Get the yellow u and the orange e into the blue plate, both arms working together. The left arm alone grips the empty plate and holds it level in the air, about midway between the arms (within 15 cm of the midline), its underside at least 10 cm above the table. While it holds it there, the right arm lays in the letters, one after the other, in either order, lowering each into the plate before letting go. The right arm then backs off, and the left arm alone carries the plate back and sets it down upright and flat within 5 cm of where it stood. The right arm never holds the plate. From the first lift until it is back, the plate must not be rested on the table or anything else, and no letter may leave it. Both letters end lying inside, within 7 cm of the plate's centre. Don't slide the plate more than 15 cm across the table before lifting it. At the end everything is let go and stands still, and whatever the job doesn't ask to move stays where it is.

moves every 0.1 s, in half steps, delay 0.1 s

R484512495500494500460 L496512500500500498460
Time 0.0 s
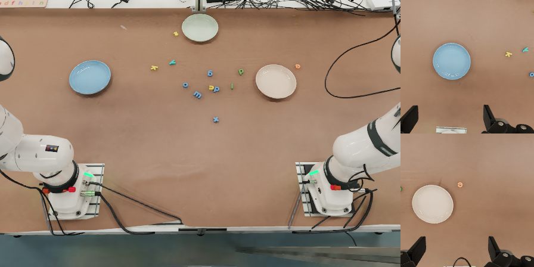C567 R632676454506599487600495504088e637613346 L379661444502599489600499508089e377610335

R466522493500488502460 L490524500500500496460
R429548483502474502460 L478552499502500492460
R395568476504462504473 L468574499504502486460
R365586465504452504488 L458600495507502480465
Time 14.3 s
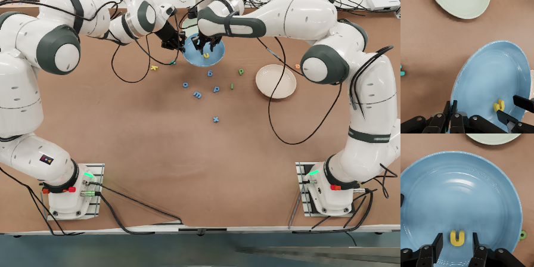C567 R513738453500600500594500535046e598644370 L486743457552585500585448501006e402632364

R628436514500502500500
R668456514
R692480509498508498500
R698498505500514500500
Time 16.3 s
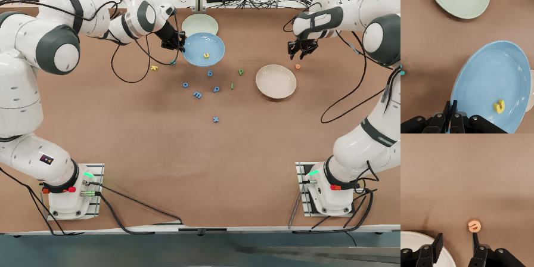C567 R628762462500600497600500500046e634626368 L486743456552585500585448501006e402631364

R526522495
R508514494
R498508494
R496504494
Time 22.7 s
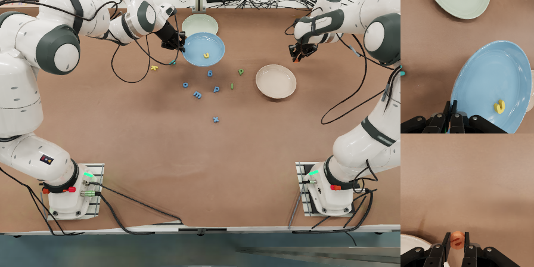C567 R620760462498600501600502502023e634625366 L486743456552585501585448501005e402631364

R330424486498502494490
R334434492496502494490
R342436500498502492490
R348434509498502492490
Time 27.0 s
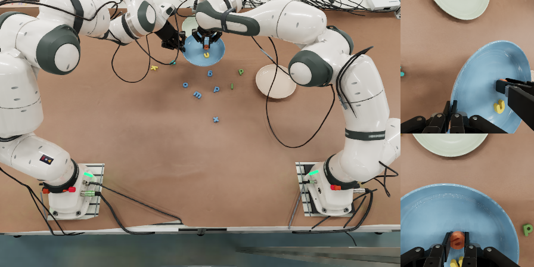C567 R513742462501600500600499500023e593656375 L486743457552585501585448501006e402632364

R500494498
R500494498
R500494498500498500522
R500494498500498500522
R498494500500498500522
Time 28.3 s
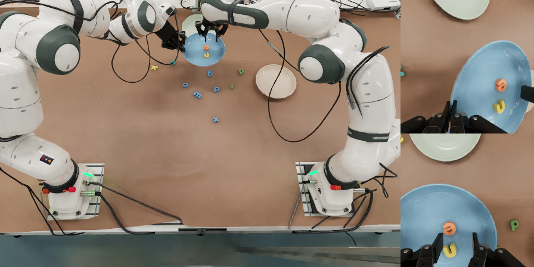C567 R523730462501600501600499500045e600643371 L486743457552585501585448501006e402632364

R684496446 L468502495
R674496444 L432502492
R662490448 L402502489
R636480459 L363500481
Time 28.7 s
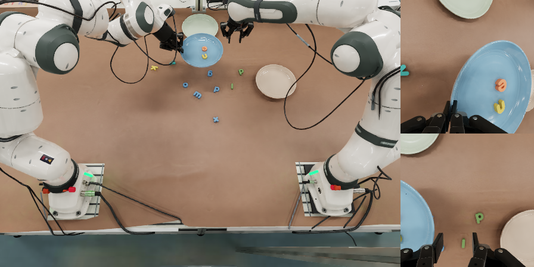C567 R550729456503600500600497501045e613627362 L481745457553585500585447500005e399630364

R613474472500500506500 L337496474
R579474485502500506500 L321494466
R554476494502500506500 L315494462
R524484501502498506500 L315494460
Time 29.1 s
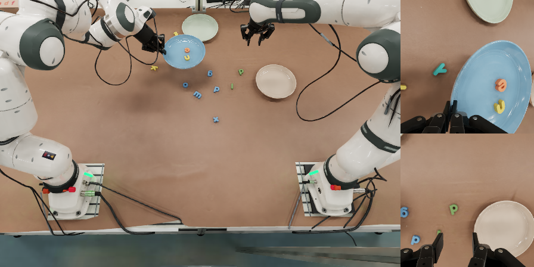C567 R566726452503600499600497500045e621619355 L457747455553585501585447500005e392625361

R506490506502498506500 L319496460
R494494510502498508500 L323496460
R490496514502498508500 L325496462
R489494516502500508500 L327496464
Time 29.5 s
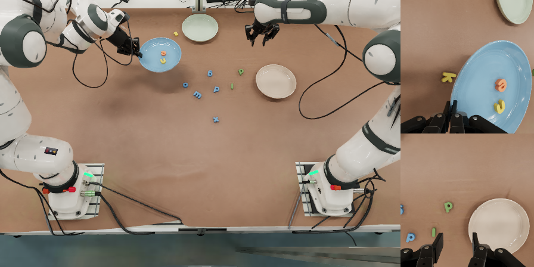C567 R568726450503600499600497501045e623618353 L429748451552585501585448500005e383621356

R491492516502500506500 L327498464
R494492514 L327498466
R496494512 L327498466
R496494508 L327500468
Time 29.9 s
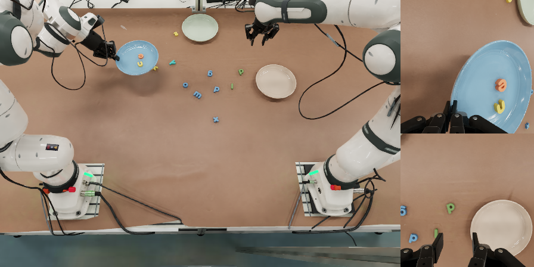C567 R568725452501600500600499500045e623618353 L403749447553585501585447501005e376619354

R496496506 L327500466
R496498504 L331502466498504504495
L337502468498504504495
L349508473496504504495
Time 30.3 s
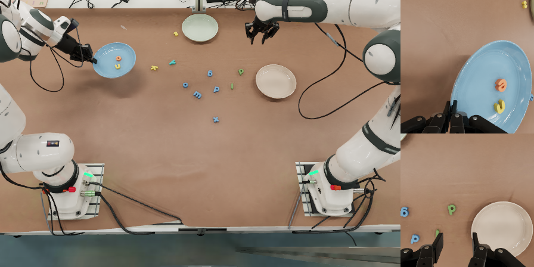C567 R567724452500600501600500500045e623618353 L378750443554584503584446501005e370618353

R498504500 L357514479496504504495
R498504500 L372532486496504504495
R498504500 L382550492496504504495
R498504500 L404572497494506504495
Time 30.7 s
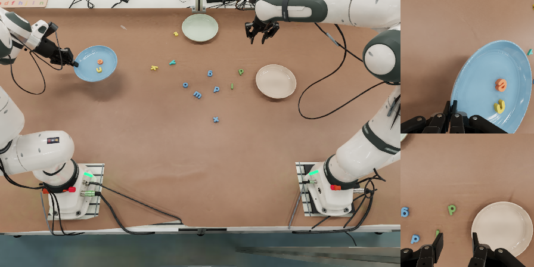C567 R567724452500600501600500500045e623618353 L359752439554584504584446501005e364620354

R498504500 L422584497494506504495
R498504500 L444588502494506504495
L458586505494504504495
L470578511496504506495
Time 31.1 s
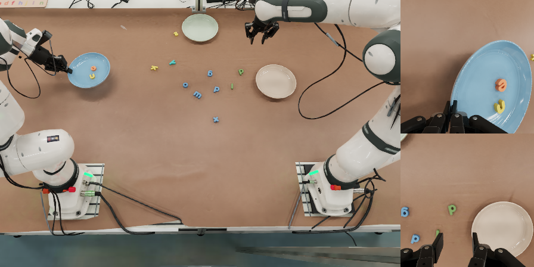C567 R567725452500600501600500501045e623618353 L351763437554584501584446501005e360625360

L476570513498502506495
L479556515
L485546518
L487532518
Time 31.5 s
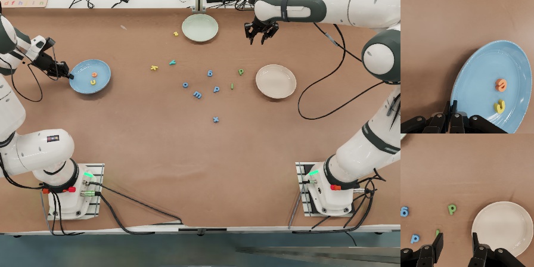C567 R567725452500600500600500501045e622618353 L349771437553585499585447501005e358629365

L489520520
L487512518
L487508518
L487508516
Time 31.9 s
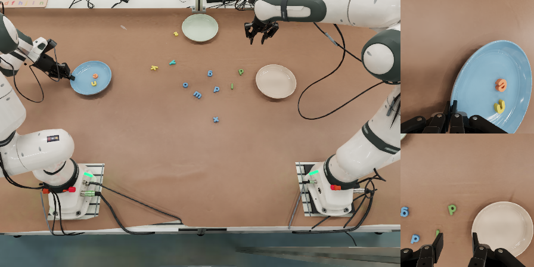C567 R567725453500600500600500501045e622618353 L349773437553585499585447500005e358630366

L487508516
L490508512
L494508508
L496506504
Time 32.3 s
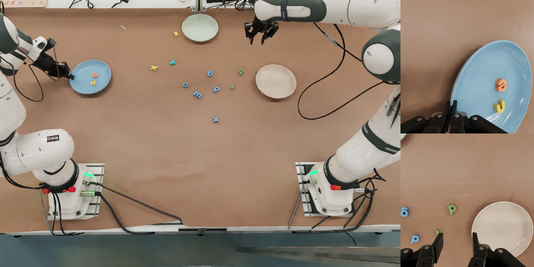C567 R567725452500600500600500501045e622618353 L348773439552585500585448500005e358631366

L498504502
hold
hold
L500498498500500500518
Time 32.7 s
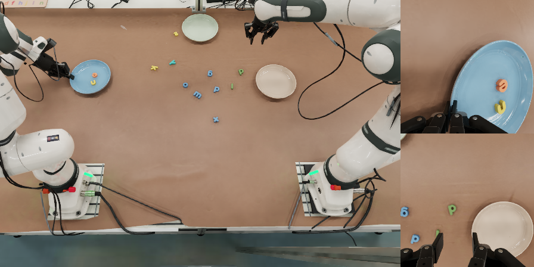C567 R567725452500600500600500501045e622618353 L348774439552585500585448500005e357632367

L500496498500500500518
L498496498500500500518
L498494498500500500508
L490482496
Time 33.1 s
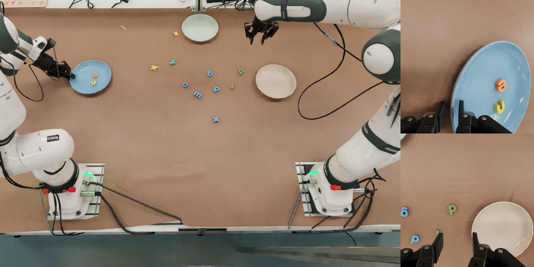C567 R567725452500600500600500501045e622618353 L347774440552585501585448500023e357632367

L484470495
L468442493
L456416488
L453402482
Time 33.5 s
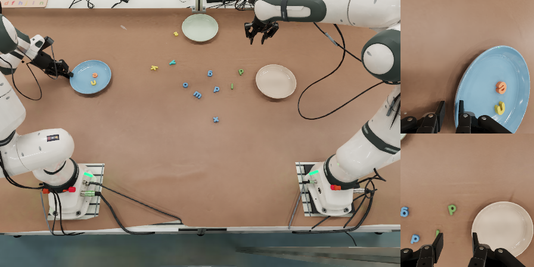C567 R567725452500600500600500501045e622618353 L344770441552585503585448500023e356631365

L451400478
L461416477494502502500
L473434477492500502500
L487460478492500502500
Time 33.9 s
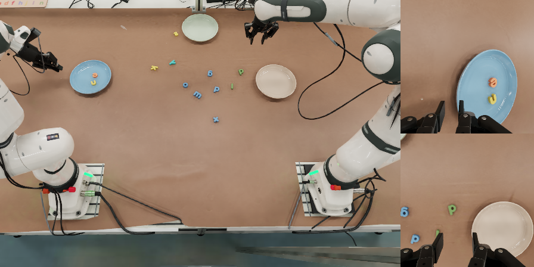C567 R567725452500600500600500501045e622618353 L337758442553585504585447499023e355627361

L497478478492502502500
L501488476492502502500
L501490476490502502500
L501490476490502502500
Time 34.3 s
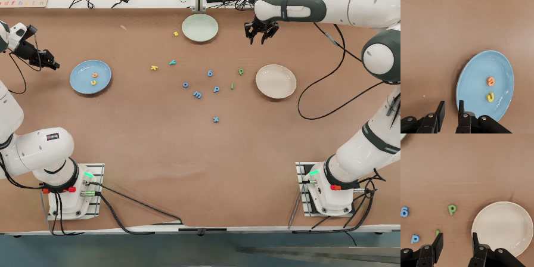C567 R567725452500600500600500501045e622618353 L336756442552585504585448499023e356626360

L501490478492502502500
L501490482494500500500
L500490488
L500492492
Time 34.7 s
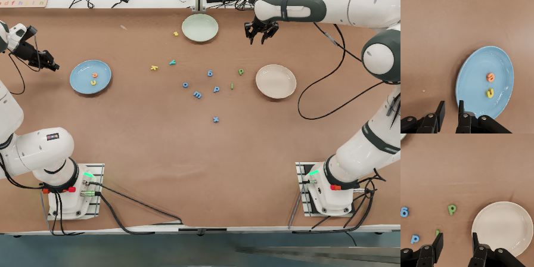C567 R567725452500600500600500500045e622618353 L336756439553585501585447500023e356626360

L502496496
L504500498
L504502498
L504504498
